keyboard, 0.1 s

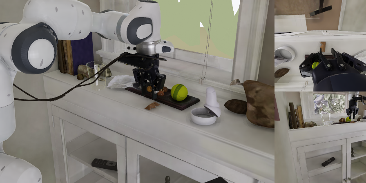R 44 498 1165, 3 100 5, -75 -1 66, 47. Camera 550, 0 38 92, 100 0 0

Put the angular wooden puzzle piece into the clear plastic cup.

> d2 f1 s1
